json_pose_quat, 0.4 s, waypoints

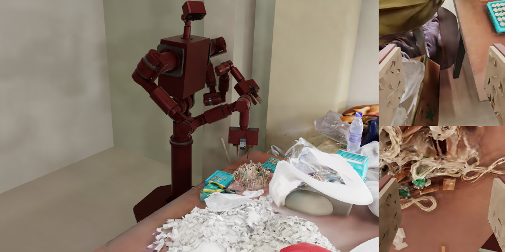R 474 -244 90, 0 2 -100, -96 -28 0, 41. L 422 137 260, 72 -26 -64, -34 -94 0, 37. Base. Head -34 57. Camera 1004 -1876 863, -42 84 -34, 89 45 0
{"right": {"position": [0.474, -0.244, 0.090], "rotation": [0.006, -0.799, 0.601, 0.006], "gripper": 0.041}, "left": {"position": [0.422, 0.137, 0.260], "rotation": [0.072, 0.892, -0.157, 0.417], "gripper": 0.037}, "base": [0.000, 0.000, 0.000], "head": [-0.594, 1.000]}

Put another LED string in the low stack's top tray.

{"right": {"position": [0.487, -0.189, 0.046], "rotation": [0.000, -0.806, 0.592, 0.000], "gripper": 0.040}, "left": {"position": [0.421, 0.137, 0.260], "rotation": [0.072, 0.892, -0.157, 0.418], "gripper": 0.036}, "head": [-0.593, 1.000]}
